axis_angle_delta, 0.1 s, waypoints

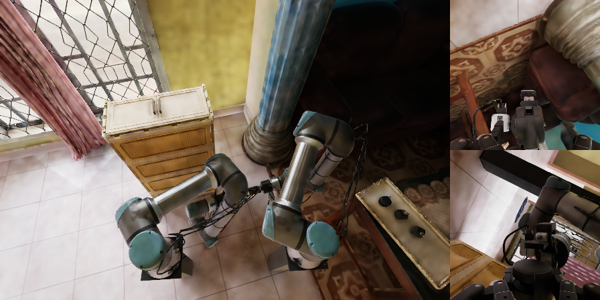R 347 -90 399, -20 98 -8, -46 -2 89, 49. L 340 -66 405, 36 -90 -25, 86 22 46, 72. Camera -124 43 1628, 54 -3 -84, -6 -100 0

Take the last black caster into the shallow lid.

right position: -1.1 -7.1 2.1; rotation: 0.33 -0.30 -0.90 0.3; gripper: 0.9
left position: -2.0 5.0 1.4; rotation: -0.98 0.05 -0.17 0.1; gripper: 7.2
